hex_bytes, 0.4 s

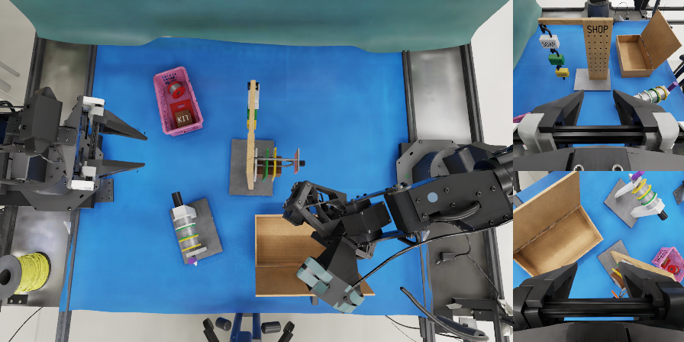R 83 528 3, -43 90 -9, -78 -33 53, 60. L -208 521 137, 90 44 -3, -3 0 -100, 42. Camera 771, 1 98 19, 100 -1 0

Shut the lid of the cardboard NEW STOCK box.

97D64A86A9E26EB6741448008008008008008005A1
